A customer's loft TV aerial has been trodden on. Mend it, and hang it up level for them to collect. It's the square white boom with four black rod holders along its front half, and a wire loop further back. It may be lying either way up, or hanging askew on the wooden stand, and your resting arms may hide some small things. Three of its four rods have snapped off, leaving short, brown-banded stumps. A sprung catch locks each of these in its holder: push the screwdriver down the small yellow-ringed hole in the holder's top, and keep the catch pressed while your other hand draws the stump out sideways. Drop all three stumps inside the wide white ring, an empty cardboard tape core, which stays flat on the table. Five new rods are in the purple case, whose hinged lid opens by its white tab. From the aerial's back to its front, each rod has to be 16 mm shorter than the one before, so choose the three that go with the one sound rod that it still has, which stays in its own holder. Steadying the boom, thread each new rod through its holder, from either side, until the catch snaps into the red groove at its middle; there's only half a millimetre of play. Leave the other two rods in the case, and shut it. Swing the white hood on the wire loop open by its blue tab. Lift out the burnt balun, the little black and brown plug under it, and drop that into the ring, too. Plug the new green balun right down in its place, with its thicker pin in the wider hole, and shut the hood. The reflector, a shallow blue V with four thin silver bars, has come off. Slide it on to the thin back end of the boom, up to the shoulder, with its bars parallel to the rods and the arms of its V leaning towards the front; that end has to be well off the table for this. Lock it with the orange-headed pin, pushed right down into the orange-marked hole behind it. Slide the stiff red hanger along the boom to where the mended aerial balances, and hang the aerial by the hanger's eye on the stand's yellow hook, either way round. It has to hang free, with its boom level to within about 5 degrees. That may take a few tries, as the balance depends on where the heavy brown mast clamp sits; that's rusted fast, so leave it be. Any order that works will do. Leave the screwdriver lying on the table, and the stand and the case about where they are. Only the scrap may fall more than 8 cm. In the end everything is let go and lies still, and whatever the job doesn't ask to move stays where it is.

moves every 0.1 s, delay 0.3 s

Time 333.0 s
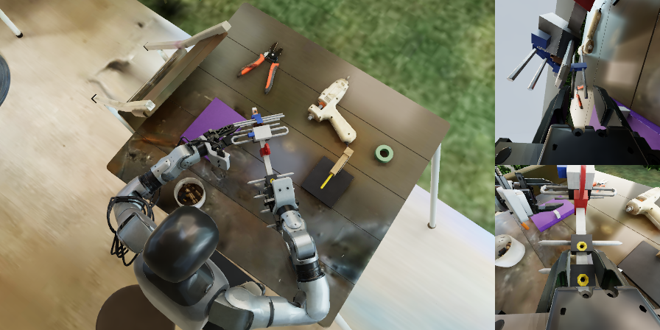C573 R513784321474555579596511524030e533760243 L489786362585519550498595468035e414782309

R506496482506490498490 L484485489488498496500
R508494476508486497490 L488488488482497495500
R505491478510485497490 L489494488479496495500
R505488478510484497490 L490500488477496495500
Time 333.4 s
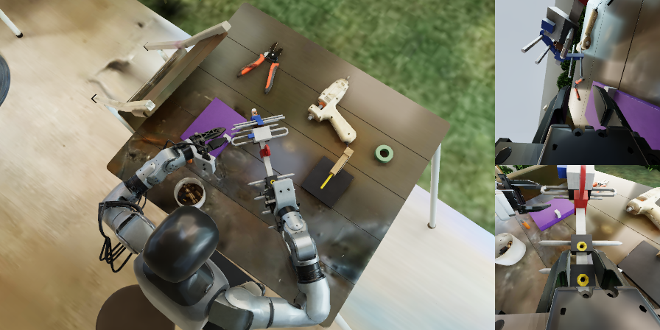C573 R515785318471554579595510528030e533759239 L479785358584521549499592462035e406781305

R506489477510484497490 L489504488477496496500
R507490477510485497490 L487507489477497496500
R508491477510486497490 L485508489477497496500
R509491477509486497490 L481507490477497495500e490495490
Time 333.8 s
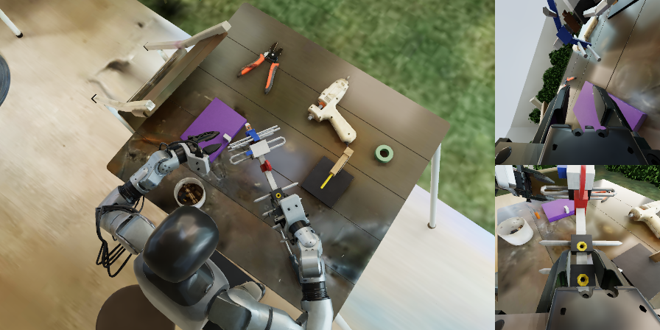C573 R517783310460548578590505543030e533756229 L476784354583529547505581442035e404781302

R509491476509486498490 L477506491477497494500e489494489
R510492476508486498490 L474506493477498494500
R511493475508486498490 L474506494477497493500
R511494477507488498490 L472510495477496493500
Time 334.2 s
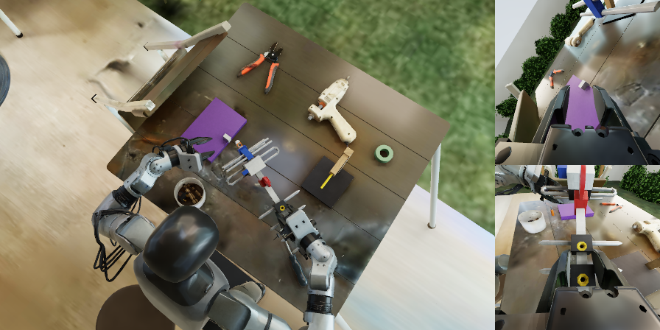C573 R519780302448541575581496559030e531754223 L470787350583537541511561422035e402781298

R510496478506490498490 L471512494477496493500
R506498485504494500490 L472516494478496494500
R504500492502497501490 L474517495480496494500
R502501497 L481514496485497495500
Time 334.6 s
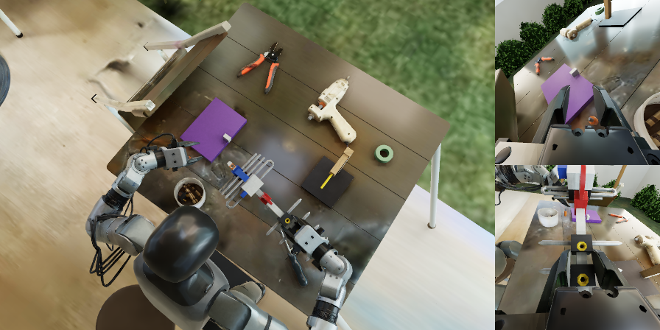C573 R522778294436536568569486571030e530754220 L461790348585542533518537409035e398779294

R502502498498501503490 L485513497489498496500
R502501499498502503490 L489512497491499497500
R502501499498502503490 L490512498492499498500
R501501500499502503490 L491511498494499498500
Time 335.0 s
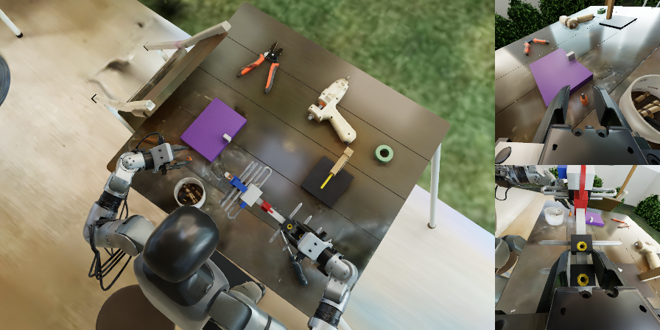C573 R523777291433535566564482575030e530755220 L454796346586543528524515404035e397779290

R501501500499502503490 L492510497495499498500
R501501500499502503490 L493509497495499499500
R502501500498502503490e501495499 L494508497495499499500
R502501500498502503490e501495499 L494508497495499499500
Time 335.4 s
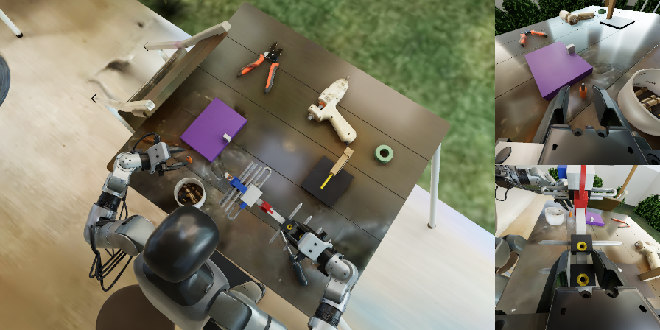C573 R523777291433535565564482575030e530755220 L451799346587543526525507403035e398780290

R501502500498502503490 L494508497495500499500
R501501499499502502490 L496505497497500499500
L497503498
L499501498
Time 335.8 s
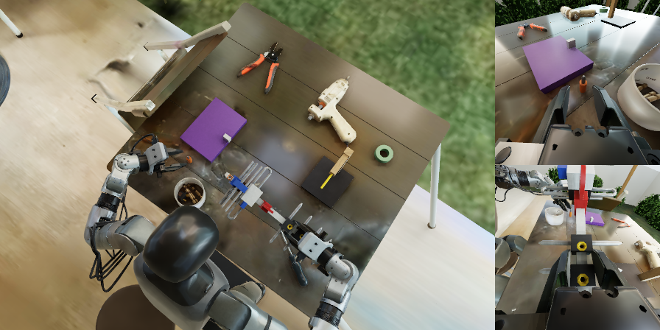C573 R523777291433535565564483575030e530754220 L449802346587543525527502404035e398780289

L499501498
L499501498
L499501498
L498501498
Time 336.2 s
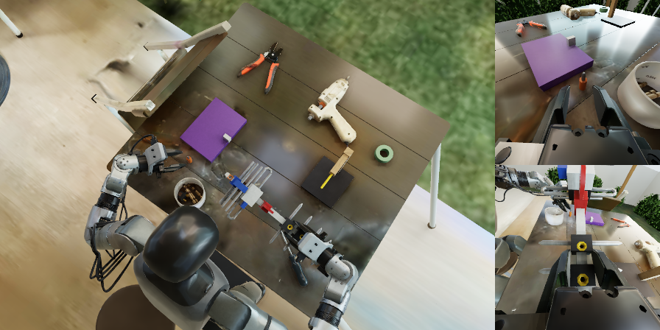C573 R523777291433535566564483574030e530754220 L449802345587543525527501404035e398780289

L498501498
L499501498
L499501498
L499501498
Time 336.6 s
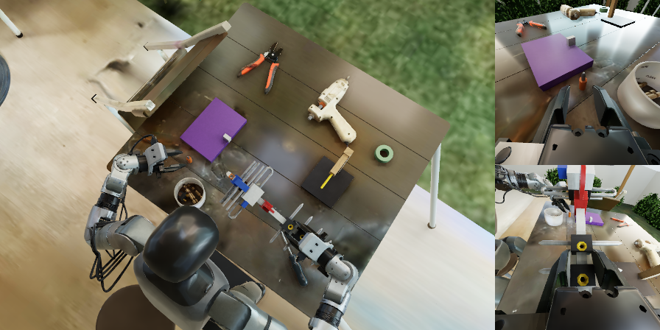C573 R523777291434534566565484574030e530754220 L449802345587543524527501404035e398780289

L499501498
L499501498
L501503499
L503505499
L504507500
L504507500
L505508501
L507508502
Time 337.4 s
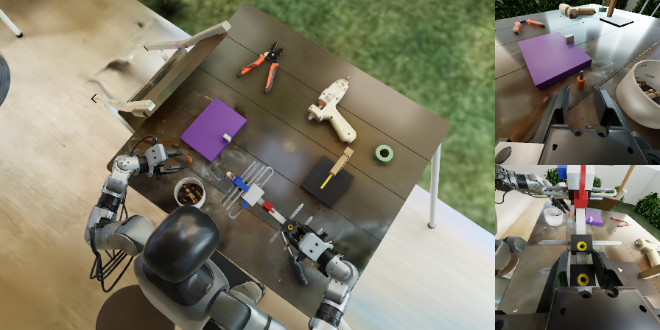C573 R523777291434534566566484574030e530754220 L449804345587543523526499403035e398781288

L509508503
L509509503
L506507502
L502504501
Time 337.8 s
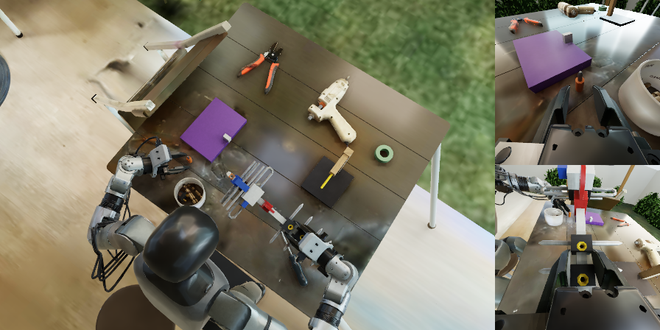C573 R523777291433534566566484574030e530754220 L452806345587543523526499403035e399782289

L500502501
hold
L499501501501500500465
L499501501501500500465
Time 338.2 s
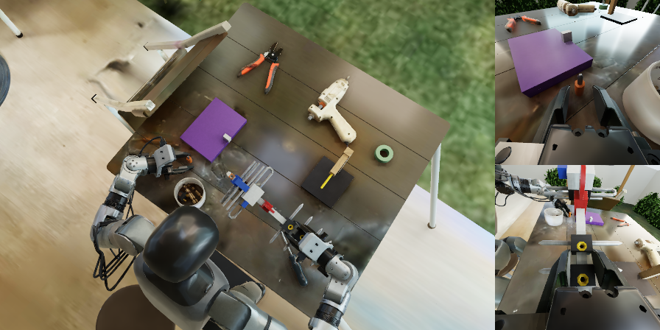C573 R523777291433534566566484574030e530754220 L454807345587543523526499403035e401783290

L499501500501500500481
L499501500500500500489
L499501500500500501489
L499501501500500501489
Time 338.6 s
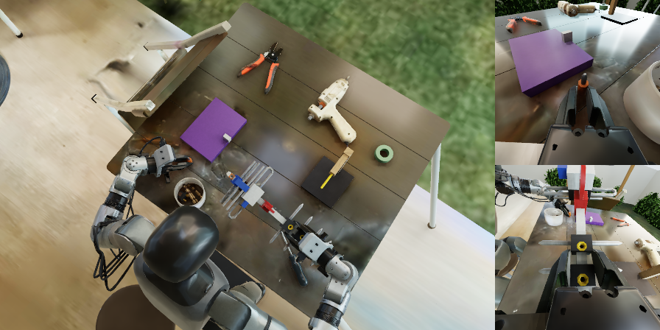C573 R523777291434534566566484574030e530754220 L454807345587542524526499404012e401783290

L499488501
L499476500
L504458502508499501490
L508449504514498502490
L510446505519499504490
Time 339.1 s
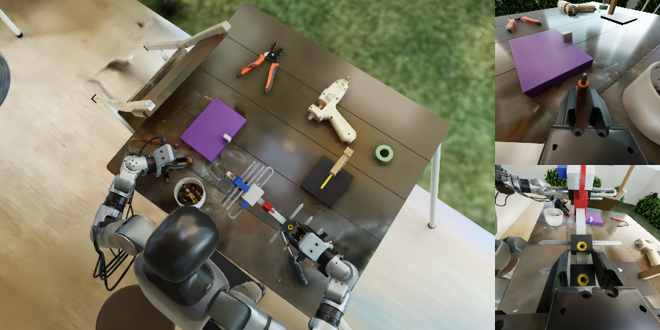C573 R523777291434534566566484574030e530754220 L454806345587543523526500403012e400782290

L511448505521499505490
L511454505521499505490
L511457506522499505490
L510462506522498505490
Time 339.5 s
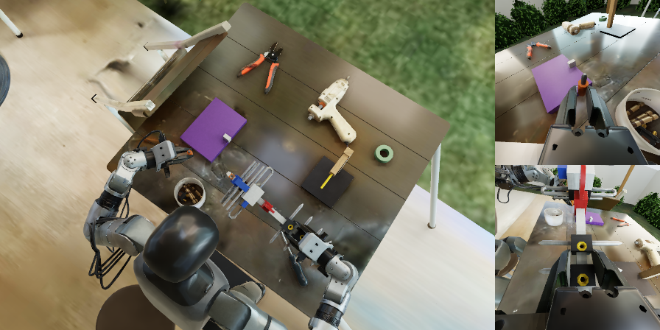C573 R523777291434534566566484574030e530754220 L457789347586541531526517405012e397779292

L510465506522498505490
L509469507522498504490e496487513
L509470508523499504490e496486512
L510472507523499503490
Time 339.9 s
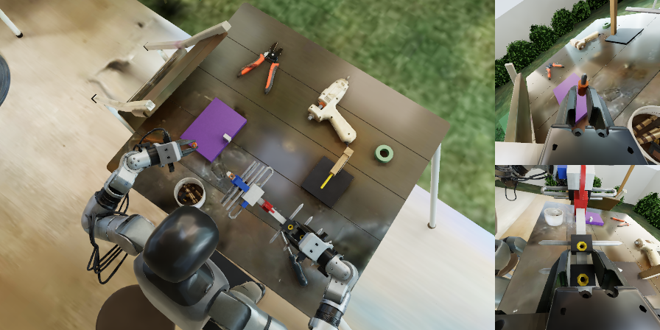C573 R523777291434534566566484574030e530754220 L462774348584536540524542413012e397776297

L511474506523499503490
L511477505523499503490
L511478505524499503490
L510480505524499502490
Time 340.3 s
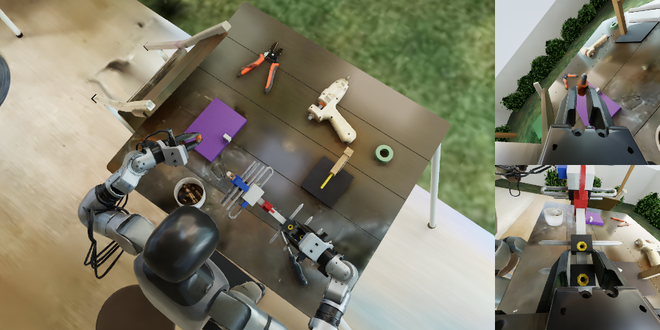C573 R523777291434534566566484574030e530754220 L466764349583527549522565427012e396772301

L510481504524499501490
L510483503524499501490
L510484502525500501490e498489506
L510486501525500501490e498489506
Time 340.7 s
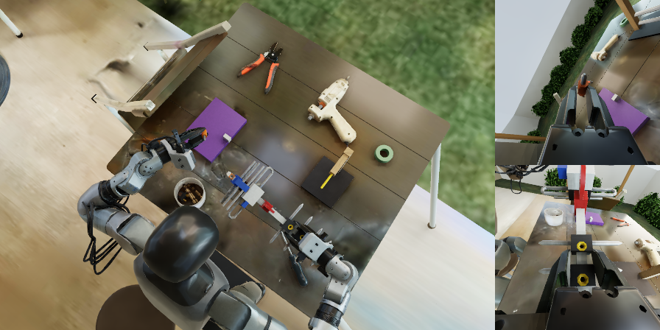C573 R523777291434534566566484574030e530754220 L470757350582515555521582447012e396769304

L510488502524499501490
L509489501524499500490
L509490500524499500490
L508492498524500501490
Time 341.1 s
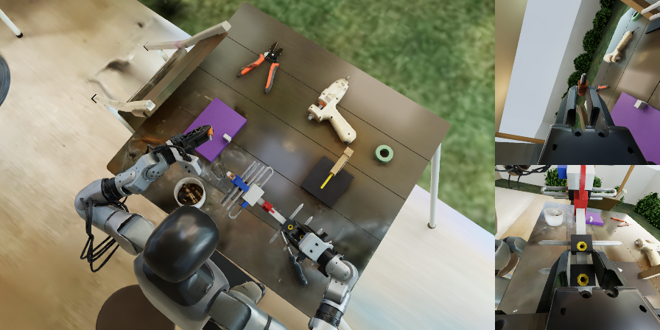C573 R523777291434534566566484574030e530754220 L474751350583497556520595475012e396766306

L509492497524500501490
L508494496524500501490
L508494495525501501490
L507495493525501502490
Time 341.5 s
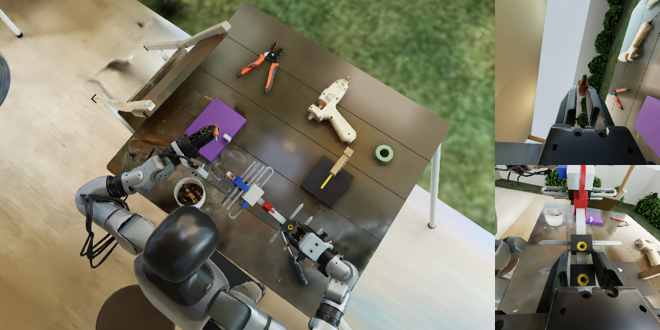C573 R523777291434534566566484574030e530754220 L477749349583484554521598498012e397765308

L508495492525502503490
L507495491524503503490
L507496491524503503490
L507496490524504503490
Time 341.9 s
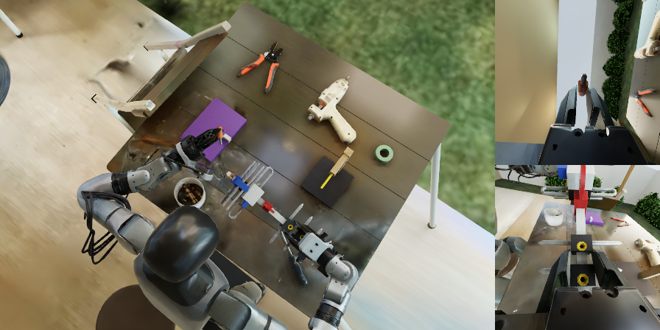C573 R523777291434534566566484574030e530754220 L480747347584470545520595525012e398764311

L507496489524504503490
L506497488524505504490
L506496487524505503490
L505496486524506504490
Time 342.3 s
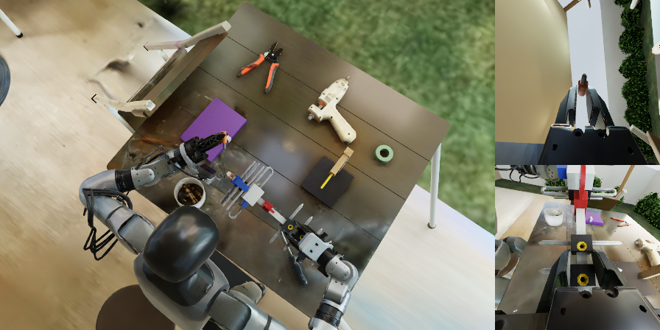C573 R523777291434534566566484574030e530754220 L483745343587461532520585548012e400763312

L505496486523507504490
L505496486523508504490
L505496486522508503490
L504497486522508503490
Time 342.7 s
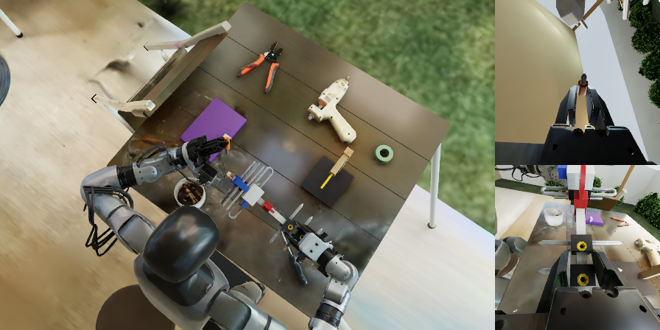C573 R523777291434534566566484574030e530754220 L485744338590458514522570567012e401762314

L504498486522508504490
L503498486522509504490
L503498486522509503490
L503499487521509503490
